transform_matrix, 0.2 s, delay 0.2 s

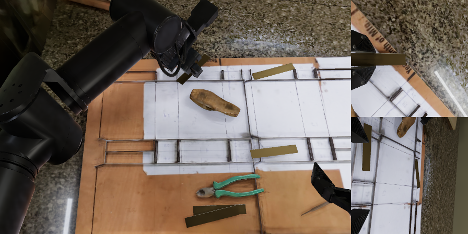R 368 -330 134, 78 23 -59, 27 -96 -2, 103. L 616 14 45, 30 -20 -93, -57 -82 -1, 23. Camera 170 6 776, 37 5 -93, 12 -99 0
right matrix: 0.569 0.275 0.775 0.368 0.144 -0.961 0.235 -0.330 0.809 -0.022 -0.587 0.134; gripper: 0.103
left matrix: 0.765 -0.567 0.304 0.616 -0.530 -0.823 -0.203 0.014 0.365 -0.006 -0.931 0.045; gripper: 0.023

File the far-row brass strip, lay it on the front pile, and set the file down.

left matrix: 0.658 -0.623 0.422 0.582 -0.525 -0.782 -0.336 0.019 0.539 0.000 -0.842 0.104; gripper: 0.000
